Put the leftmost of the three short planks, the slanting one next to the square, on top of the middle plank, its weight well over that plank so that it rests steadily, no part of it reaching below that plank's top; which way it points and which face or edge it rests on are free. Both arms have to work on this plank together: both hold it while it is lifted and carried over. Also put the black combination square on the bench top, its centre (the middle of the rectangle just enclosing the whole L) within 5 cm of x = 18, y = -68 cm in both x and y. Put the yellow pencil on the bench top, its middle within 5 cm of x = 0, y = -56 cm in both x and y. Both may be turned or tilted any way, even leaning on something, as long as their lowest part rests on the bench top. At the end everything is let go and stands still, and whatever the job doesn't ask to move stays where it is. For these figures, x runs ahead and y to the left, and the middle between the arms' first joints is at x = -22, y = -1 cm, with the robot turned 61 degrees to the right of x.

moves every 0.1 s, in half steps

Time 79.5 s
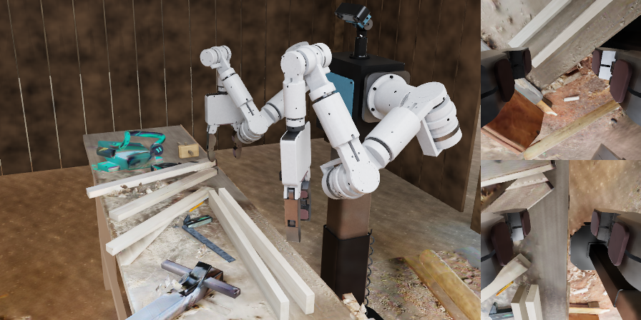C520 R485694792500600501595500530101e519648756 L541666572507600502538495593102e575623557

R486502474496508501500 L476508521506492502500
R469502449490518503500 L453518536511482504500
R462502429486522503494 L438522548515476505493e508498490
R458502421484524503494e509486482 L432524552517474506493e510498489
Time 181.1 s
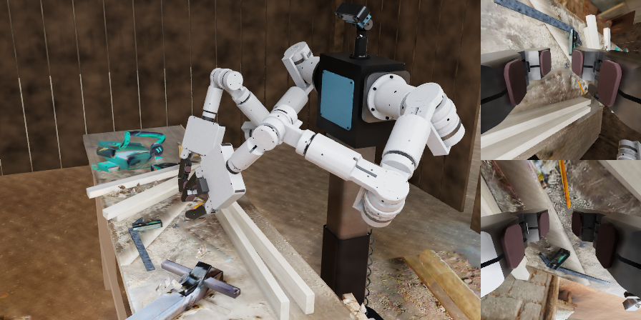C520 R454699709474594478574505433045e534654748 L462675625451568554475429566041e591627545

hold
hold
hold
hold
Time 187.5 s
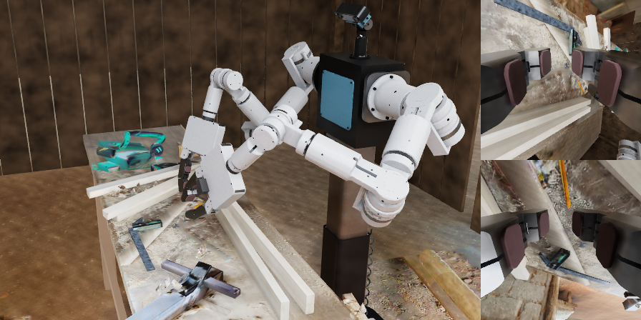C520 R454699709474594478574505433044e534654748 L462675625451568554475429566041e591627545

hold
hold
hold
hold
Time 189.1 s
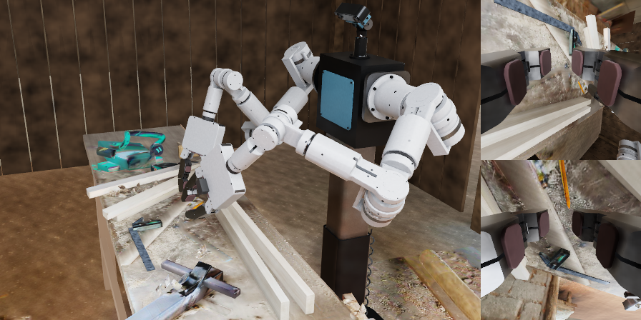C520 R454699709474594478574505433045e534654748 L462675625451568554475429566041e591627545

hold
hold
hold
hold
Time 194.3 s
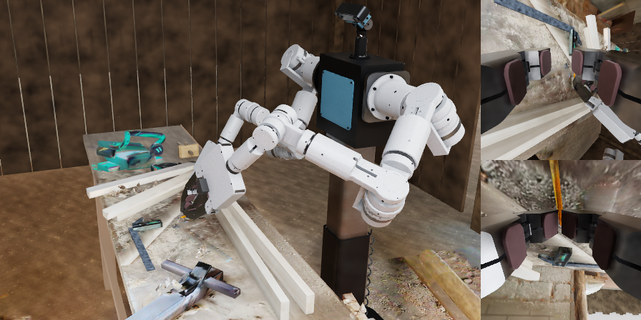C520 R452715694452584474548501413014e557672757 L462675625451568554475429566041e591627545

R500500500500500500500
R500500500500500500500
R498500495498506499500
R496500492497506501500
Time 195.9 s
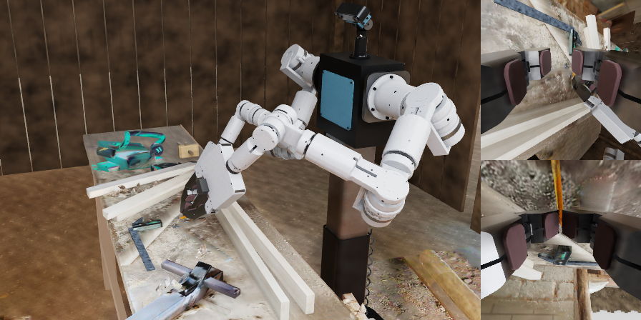C520 R452715692451583474546500411014e557672757 L462675625451568554475429566041e591627545

R503500480500502500500
R500498481499504502500
R499498478
R499500478499502502500
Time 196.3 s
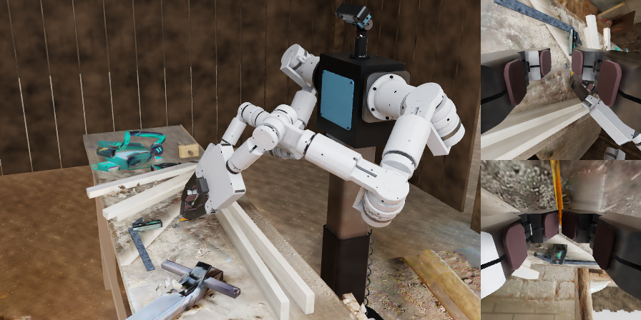C520 R452715688450583475544500410014e556672756 L462675625451568554475429566041e591627545

R500500481
R502500484
R500498483499502502500
R498498487
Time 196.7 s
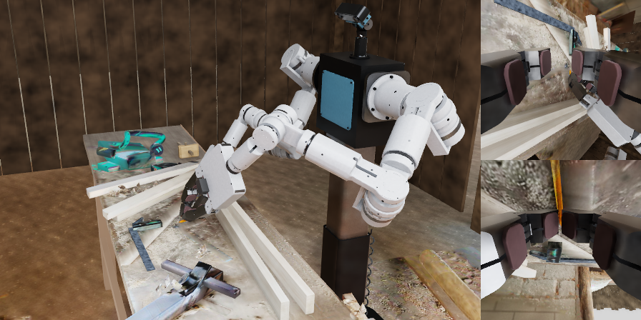C520 R452715685448582476543500410014e555672756 L462675625451568554475429566041e591627545

R499500491
hold
hold
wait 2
R500496500498502499512
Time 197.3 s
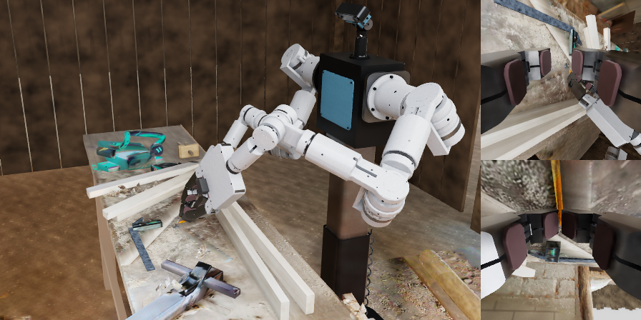C520 R451715684448582476543500410017e555671756 L462675625451568554475429566041e591627545

R500494500498502499512
R500492500500500500516
R501488498500500500512
R508470503500500500509
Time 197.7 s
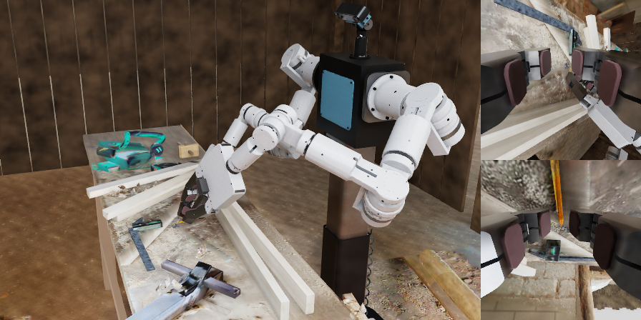C520 R452713684449582476543500410039e553671756 L462675625451568554475429566041e591627545

R513454507
R515436505
R519428507
R508456503
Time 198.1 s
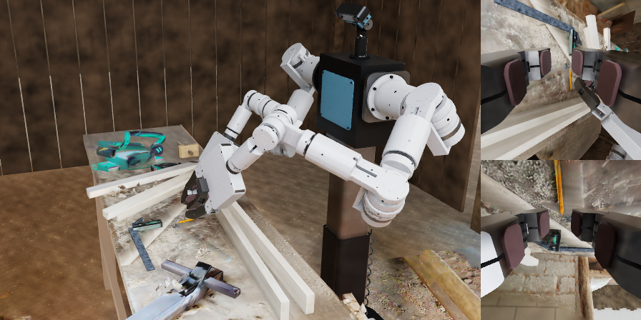C520 R455701686448582476543500410042e549668754 L462675625451568554475429566041e591627545

R498486499
hold
hold
hold
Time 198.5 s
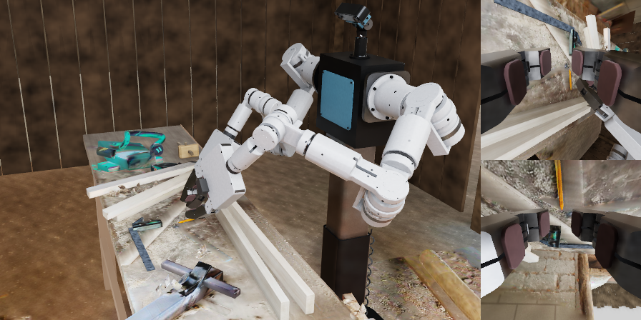C520 R455700686448582475543500410042e548668754 L462675625451568554475429566041e591627545

hold
hold
hold
hold
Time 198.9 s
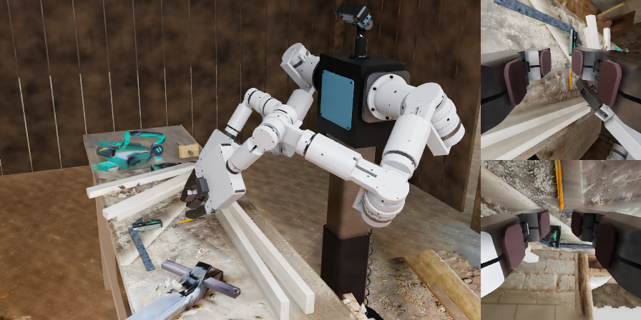C520 R455700686448582475543500410043e548668754 L462675625451568554475429566041e591627545

hold
hold
hold
R500500500500500500505
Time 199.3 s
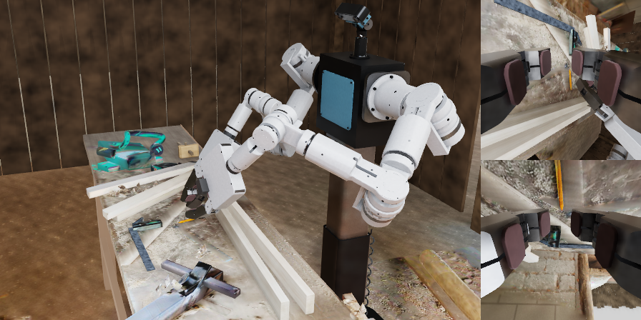C520 R455700686448582475543500410042e548668754 L462675625451568554475429566041e591627545

hold
hold
hold
hold
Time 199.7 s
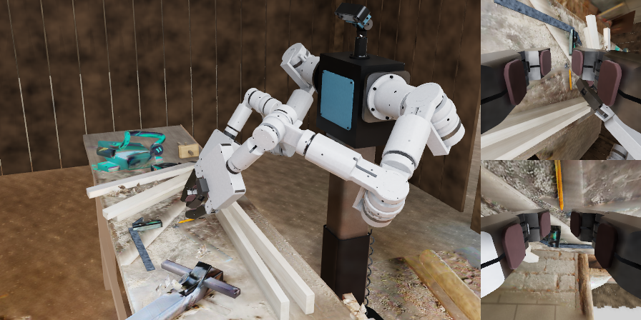C520 R455700686448582475543500410042e548668754 L462675625451568554475429566041e591627545

hold
hold
hold
hold
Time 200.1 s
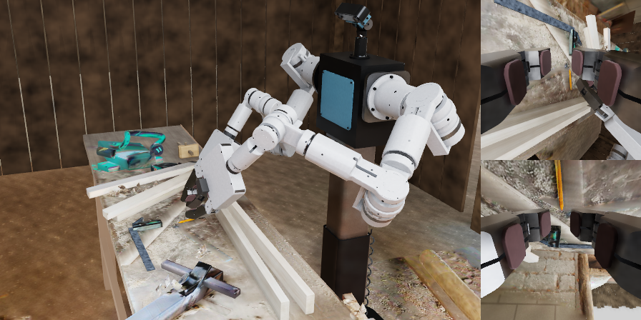C520 R455700686448582475543500410041e548668754 L462675625451568554475429566041e591627545

hold
hold
hold
hold
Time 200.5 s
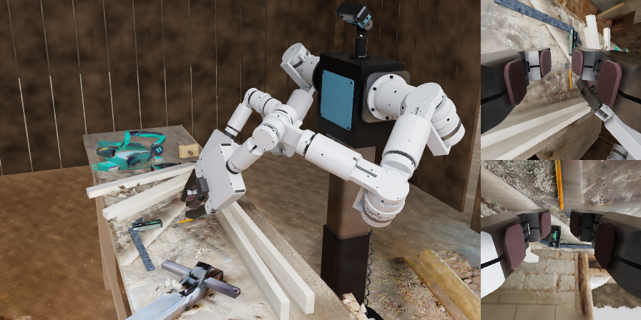C520 R455700686448582475543500410041e548668754 L462675625451568554475429566041e591627545

hold
hold
hold
hold
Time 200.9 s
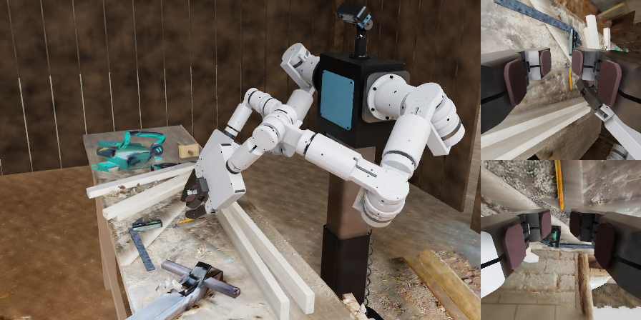C520 R455700686448582475543500410041e548668754 L462675625451568554475429566041e591627545

R500500500500500500505
hold
hold
hold
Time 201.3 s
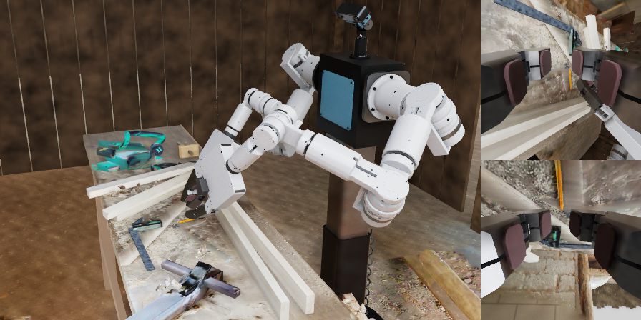C520 R455700686448582475543500410040e548668754 L462675625451568554475429566041e591627545

R500500500500500500505
hold
hold
hold
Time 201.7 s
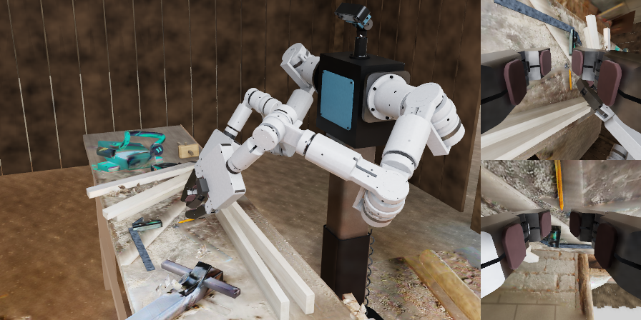C520 R455700686448582475543500410041e548668754 L462675625451568554475429566041e591627545

R500500500500500500505
hold
hold
hold
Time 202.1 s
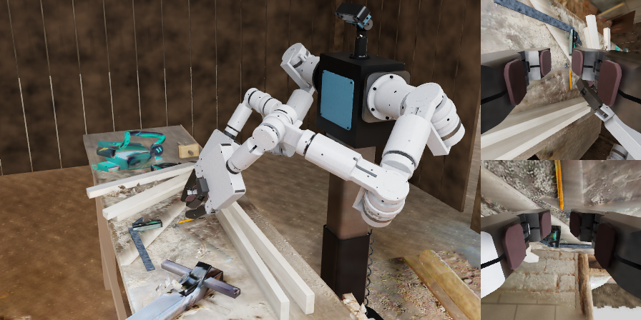C520 R455700686448582475543500410040e548668754 L462675625451568554475429566041e591627545

hold
hold
hold
hold
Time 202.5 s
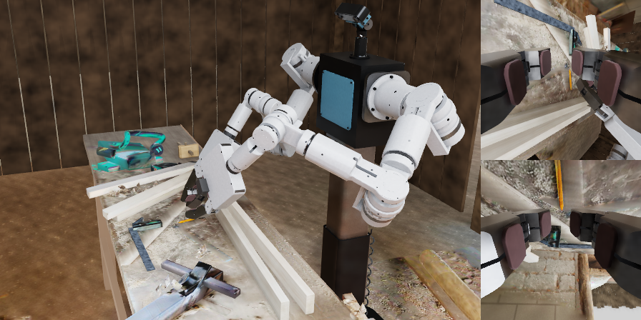C520 R455700686448582475543500410039e548668754 L462675625451568554475429566041e591627545

hold
hold
hold
hold
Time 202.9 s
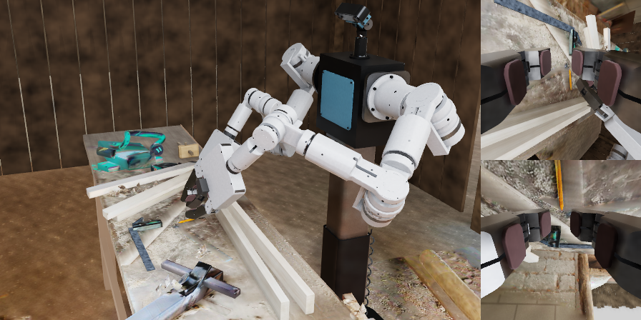C520 R455700686448582475543500410039e548668754 L462675625451568554475429566041e591627545

hold
R500500500500500500505
hold
hold
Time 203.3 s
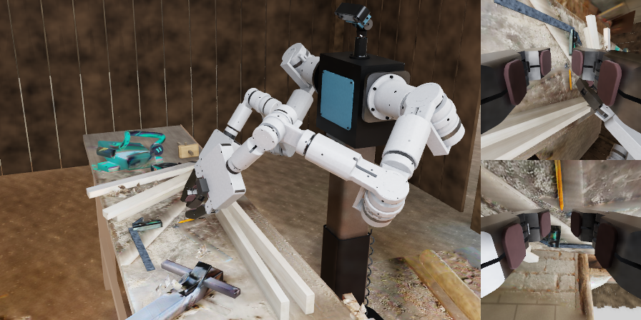C520 R455700686448582475543500410040e548668754 L462675625451568554475429566041e591627545

hold
hold
hold
hold
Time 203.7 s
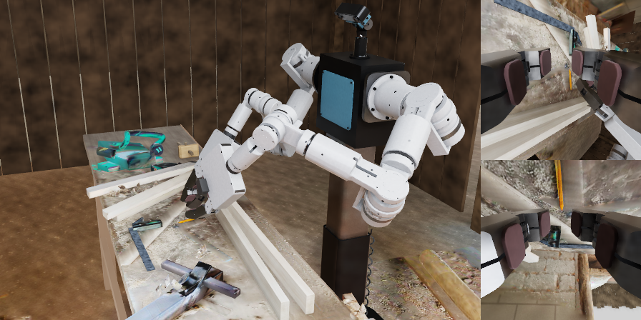C520 R455700686448582475543500410041e548668754 L462675625451568554475429566041e591627545

hold
hold
hold
hold
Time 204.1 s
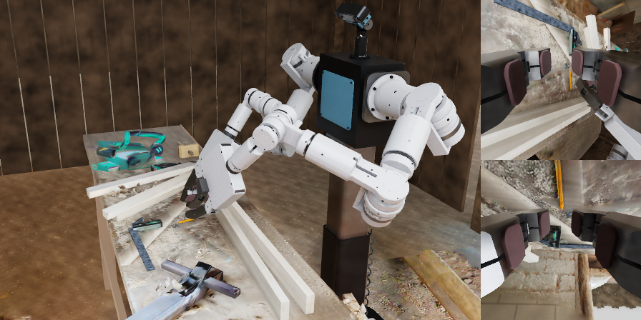C520 R455700686448582475543500410041e548668754 L462675625451568554475429566041e591627545

hold
hold
hold
hold
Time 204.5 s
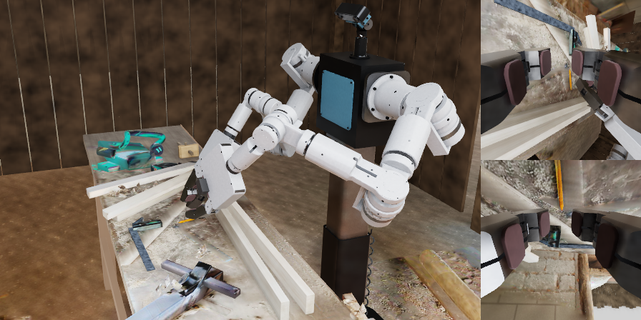C520 R455700686448582475543500410042e548668754 L462675625451568554475429566041e591627545

hold
hold
hold
hold
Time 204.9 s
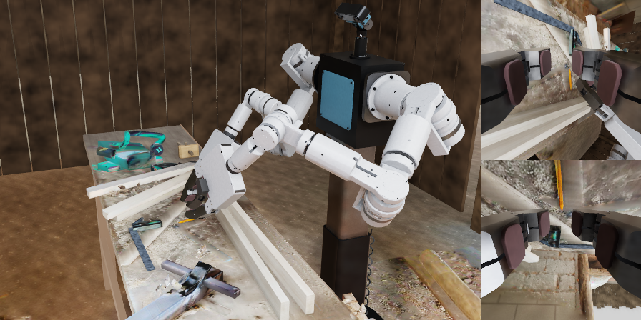C520 R455700686448582475543500410042e548668754 L462675625451568554475429566041e591627545

hold
hold
hold
hold
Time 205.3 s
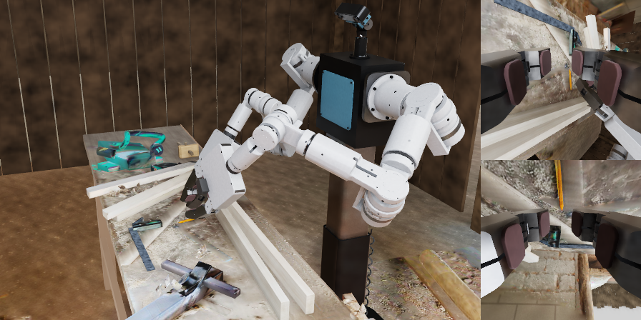C520 R455700686448582475543500410042e548668754 L462675625451568554475429566041e591627545

hold
hold
hold
hold
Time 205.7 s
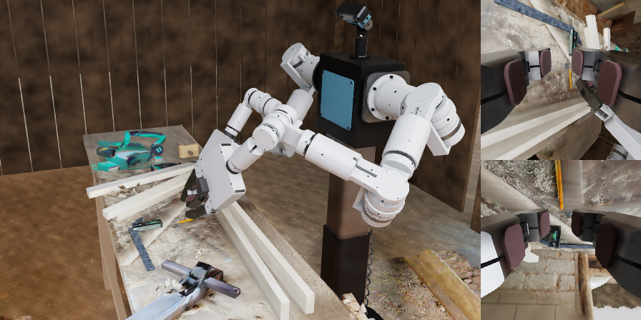C520 R455700686448582475543500410043e548668754 L462675625451568554475429566041e591627545

hold
hold
hold
hold
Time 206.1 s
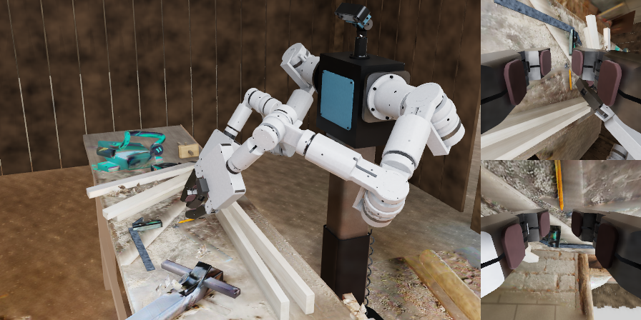C520 R455700686448582475543500410043e548668754 L462675625451568554475429566041e591627545

hold
hold
hold
hold
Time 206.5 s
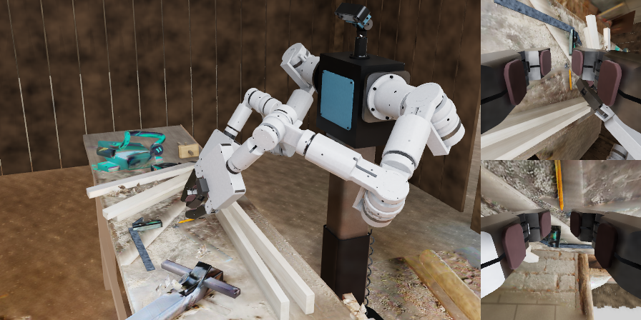C520 R455700686448582475543500410039e548668754 L462675625451568554475429566041e591627545

done
